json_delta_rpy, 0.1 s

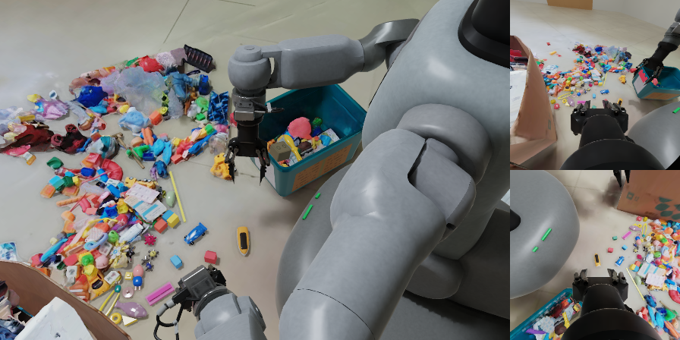R 372 12 200, -18 31 -93, 87 49 0, 64. L 309 305 266, 60 -31 -74, -35 -93 10, 37. Camera -22 559 1202, 32 -48 -82, -83 -56 0

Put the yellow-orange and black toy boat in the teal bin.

{"right": {"position": {"x": -1.8, "y": 8.3, "z": -24.9}, "rotation": {"roll": 0.5, "pitch": -0.2, "yaw": 2.9}}}
